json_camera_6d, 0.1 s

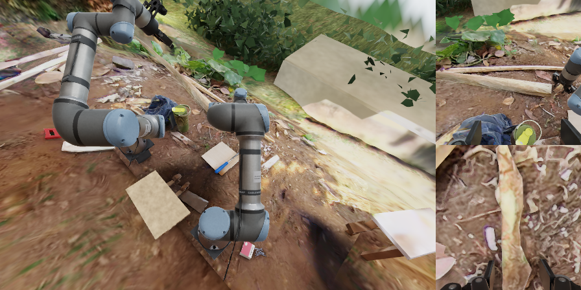R 102 -110 1532, -11 64 76, -10 76 -65, 54. L -243 -484 1050, 35 17 92, 70 61 -38, 87. Camera 1264, 0 -51 -86
{"right": {"position": [0.102, -0.110, 1.532], "rotation": [0.989, 0.145, 0.018, -0.099, 0.755, -0.648], "gripper": 0.054}, "left": {"position": [-0.243, -0.484, 1.050], "rotation": [0.620, -0.779, -0.098, 0.701, 0.605, -0.378], "gripper": 0.087}}

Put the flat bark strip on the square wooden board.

{"right": {"position": [0.100, -0.109, 1.533], "rotation": [0.989, 0.145, 0.018, -0.099, 0.755, -0.648], "gripper": 0.050}, "left": {"position": [-0.243, -0.484, 1.050], "rotation": [0.620, -0.779, -0.098, 0.701, 0.605, -0.378], "gripper": 0.087}}
